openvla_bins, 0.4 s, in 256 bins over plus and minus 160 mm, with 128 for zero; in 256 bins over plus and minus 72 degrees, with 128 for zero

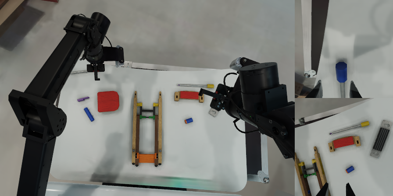R 193 -3 530, -9 -18 98, 94 31 15, 19. L -194 -127 759, -14 22 97, 11 97 -21, 30. Camera 759, 0 -22 -98

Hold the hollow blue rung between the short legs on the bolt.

128 128 128 128 128 128 54 128 128 128 128 128 128 88
